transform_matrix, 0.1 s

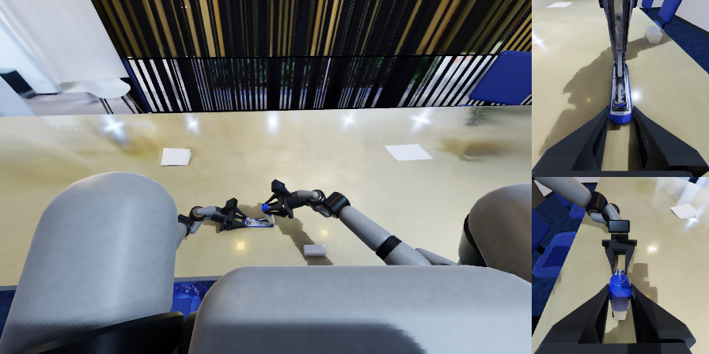R 442 57 112, 2 88 -48, 100 -2 0, 30. L 442 146 12, -3 -89 -46, -100 3 0, 35. Base. Camera 65 60 672, 69 0 -72, 0 -100 0
right matrix: 0.011 1.000 0.016 0.442 0.480 -0.020 0.877 0.057 0.877 -0.002 -0.480 0.112; gripper: 0.030
left matrix: -0.011 -1.000 -0.028 0.442 -0.455 0.030 -0.890 0.146 0.890 0.003 -0.455 0.012; gripper: 0.035
base: 0.000 0.000 0.000

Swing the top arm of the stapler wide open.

right matrix: 0.005 1.000 0.020 0.442 0.459 -0.020 0.888 0.031 0.889 0.004 -0.459 0.116; gripper: 0.026
left matrix: -0.015 -1.000 -0.023 0.443 -0.457 0.027 -0.889 0.147 0.890 -0.002 -0.457 0.013; gripper: 0.029
